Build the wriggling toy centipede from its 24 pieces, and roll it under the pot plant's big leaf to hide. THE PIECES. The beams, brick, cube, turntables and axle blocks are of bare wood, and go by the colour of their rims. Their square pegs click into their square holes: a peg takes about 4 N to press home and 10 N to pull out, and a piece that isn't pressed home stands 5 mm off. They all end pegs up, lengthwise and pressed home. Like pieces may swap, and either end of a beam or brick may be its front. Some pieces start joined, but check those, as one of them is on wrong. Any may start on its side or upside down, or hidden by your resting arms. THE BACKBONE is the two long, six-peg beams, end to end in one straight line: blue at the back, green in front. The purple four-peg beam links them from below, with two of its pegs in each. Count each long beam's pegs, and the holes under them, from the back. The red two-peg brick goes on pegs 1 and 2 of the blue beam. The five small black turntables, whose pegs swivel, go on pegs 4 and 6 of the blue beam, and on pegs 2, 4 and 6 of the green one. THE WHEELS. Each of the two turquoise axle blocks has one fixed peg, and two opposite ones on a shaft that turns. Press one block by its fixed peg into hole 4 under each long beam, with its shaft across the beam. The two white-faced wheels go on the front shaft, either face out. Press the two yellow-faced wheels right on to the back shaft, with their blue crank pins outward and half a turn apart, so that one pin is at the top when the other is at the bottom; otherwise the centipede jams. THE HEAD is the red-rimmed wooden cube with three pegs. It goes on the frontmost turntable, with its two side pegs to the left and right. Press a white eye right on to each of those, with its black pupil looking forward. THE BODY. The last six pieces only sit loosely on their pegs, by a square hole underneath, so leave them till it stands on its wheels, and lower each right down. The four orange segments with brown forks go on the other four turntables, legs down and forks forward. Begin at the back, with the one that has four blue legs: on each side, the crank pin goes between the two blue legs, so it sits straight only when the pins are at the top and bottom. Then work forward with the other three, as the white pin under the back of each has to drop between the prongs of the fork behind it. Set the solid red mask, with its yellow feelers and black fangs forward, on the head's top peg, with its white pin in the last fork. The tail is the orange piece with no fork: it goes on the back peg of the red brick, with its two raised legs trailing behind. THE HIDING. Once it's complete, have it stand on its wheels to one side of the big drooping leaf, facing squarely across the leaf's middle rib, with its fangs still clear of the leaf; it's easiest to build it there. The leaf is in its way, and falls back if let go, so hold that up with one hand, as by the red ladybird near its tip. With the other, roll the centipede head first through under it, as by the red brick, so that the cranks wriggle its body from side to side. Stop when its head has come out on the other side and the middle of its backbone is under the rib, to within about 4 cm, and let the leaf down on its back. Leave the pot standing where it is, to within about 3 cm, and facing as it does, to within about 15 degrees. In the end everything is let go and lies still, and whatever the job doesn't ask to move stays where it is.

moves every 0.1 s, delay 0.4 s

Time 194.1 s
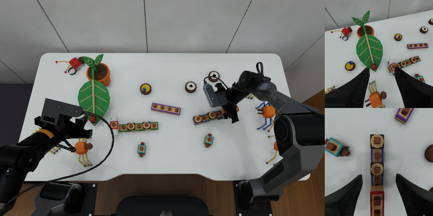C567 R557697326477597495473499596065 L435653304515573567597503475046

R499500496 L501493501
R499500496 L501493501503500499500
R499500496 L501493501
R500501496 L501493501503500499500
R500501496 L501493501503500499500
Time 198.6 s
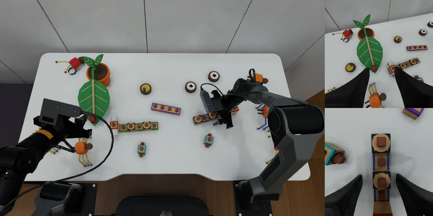C567 R554707324475597492475501597065 L435651305515571569597503475046

hold
R500500501500500500460
R500500501500500500460
R500500501500500500460
R500500500500500500469
R500500500500500500471
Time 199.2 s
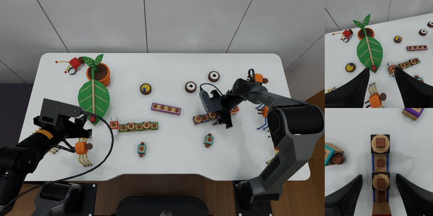C567 R554707324475597492474501597052 L435651305515571569597503475046

R500500500500500500471
R500500500499500500471
hold
hold
hold
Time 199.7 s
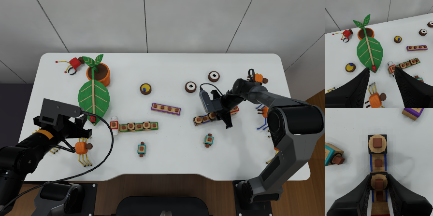C567 R554707324475597493474501597031 L435651305515571569597503475046

hold
R498484501500501500490
R495469503500503500490
R481460507501510499490
R469456513503516498490
R462464514503520498490
R460473513503521499490
R471481510502516499490
R472488509503516500490
R473491510504515501490
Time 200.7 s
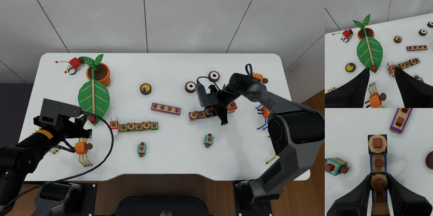C567 R545696326475597495488502599030 L435651305515571569597503475046

R473493510504514501490
R479493511504511501490
R485499510504508501490
R489504509504506501490
R491505509504505500490
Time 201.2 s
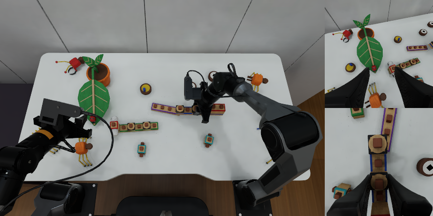C567 R532693327476597499510504599030 L435651305515571569597503475046

R493505507503504500490
R494505506503503500490
R494504506503503500490
R494504506503503501490
R495504505503503501490
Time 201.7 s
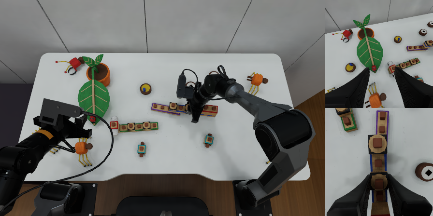C567 R527695328476597502519503598030 L435651305515571569597503475046

R497502505503502501490
R498500504503502500490
R499498503
R499498503
R501498503
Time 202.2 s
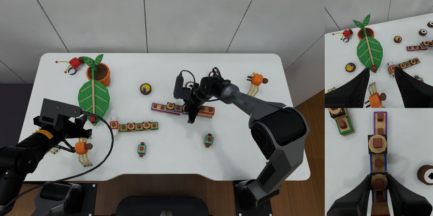C567 R525698329476597503521502598030 L435651305515571569597503475046

R501498504
R501498504
R501498504
R501498504
R501497504
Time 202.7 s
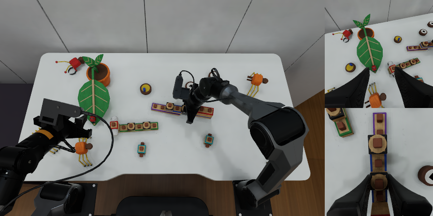C567 R524698329476597504523502597030 L435651305515571569597503475046

R501498503
R501498502
R501498501
R501498501
R501498502
R501497502
R501497502
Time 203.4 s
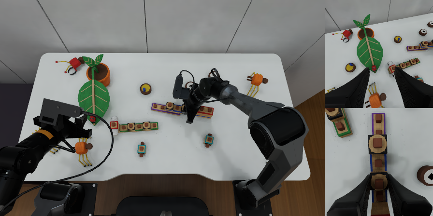C567 R524699329476597505523501597030 L435651305515571569597503475046

R500497502
R501497502
R501497502
R500497502
R500497502
R500497502
R501497502
R500497502
R500497502
R500500502
R500503502500502500490
R500502502
R501502501
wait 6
R501501501
R501502500
hold
hold
hold
hold
hold
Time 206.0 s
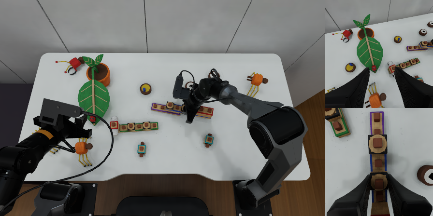C567 R524699330476597505525501597030 L435651305515571569597503475046

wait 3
R500501501
hold
R500502501
hold
R500502501
hold
R500502500
R500503500
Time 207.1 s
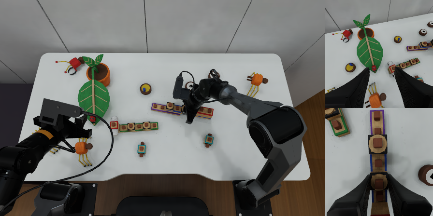C567 R524700329476597505525501597030 L435651305515571569597503475046

R500503500
R500503500
R500503500
R499502500
hold
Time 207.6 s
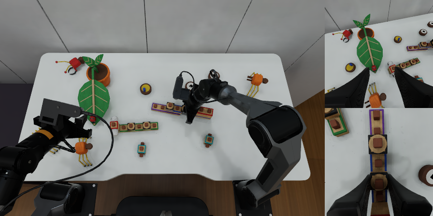C567 R525701330476597505525501597030 L435651305515571569597503475046

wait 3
R504510494497499499490
R508519488494498497490
R510524483493498496490
R512529479491498495490
R515533475489498493490
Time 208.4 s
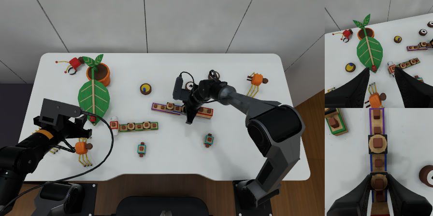C567 R525702330476597505524501597030 L435651305515571569597503475046

R517535471487497492490
R516533472488497493490
R515531474488497493490
R510521483492498496490
R505510492496500498490
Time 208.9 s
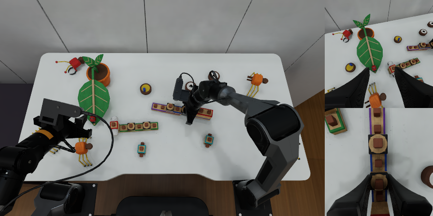C567 R525703330476597505524501597030 L435651305515571569597503475046

R501503498499500500490
R499497502501501501490
R499498501
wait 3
L510499505498508502520
L519497509496515505520
L527502512495522506510
L530511513493524507500
L531519512492524507500
L532522512493524506500
L532525511494524506500
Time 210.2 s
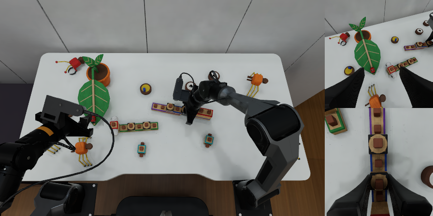C567 R525703330476597505524501597030 L439649307521572566593506464065

L533526511494525505500
L534529511495525504500
L534530511496525504500
L533533508497524503500
L531534507498523503500
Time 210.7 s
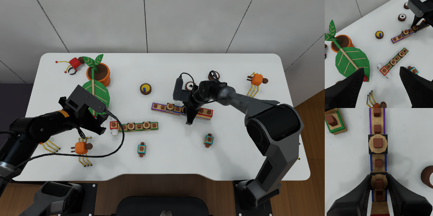C567 R525703330476597505524501597030 L452658312534580548575508434065

L522526505498517502500
L521527504499516501500
L523531503498517501500
L521530502499515501500
L521533499499516501500
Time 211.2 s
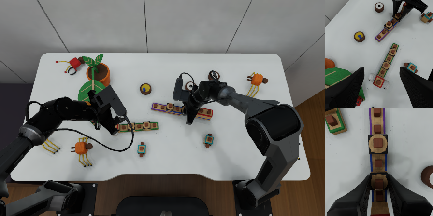C567 R525703330476597505524501597030 L465670315544585530549506413065

L520535498499516501500
L520536498498516502500
L513525498499511501500
L510521497499508501500
L509520497499507501500
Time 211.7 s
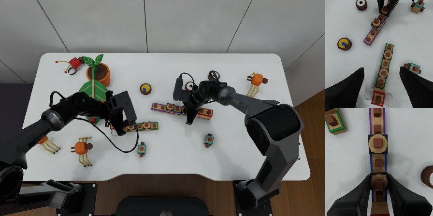C567 R525703330476597505524501597030 L473682316549585519530504405065

L509522495498508501500
L507520496499507501500
L506517496499506500500
L505514497499505500500
L505513497499504500500
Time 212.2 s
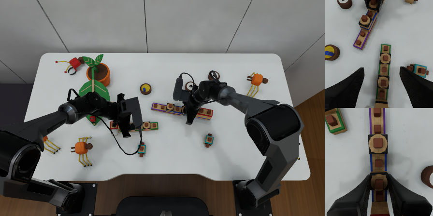C567 R525703330476597505524501597030 L478691316549586512517504402065

L504512496499504501500
L504512496499504501500
L504512496498504501500
L502510497498503500500
L501507497
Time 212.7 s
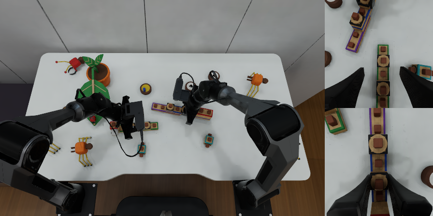C567 R525703330476597505524501597030 L480695315550586509510504401065

L500505497
L500504497
L500505497
L500505497
L499505497
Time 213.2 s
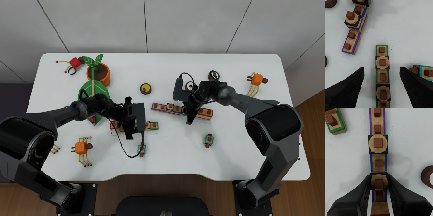C567 R525703330476597505524501597030 L481697315550586507507504400065

L499504497
L499504497
L499504497
L499504497
L499504497
L499504497
L500503498
L500502498
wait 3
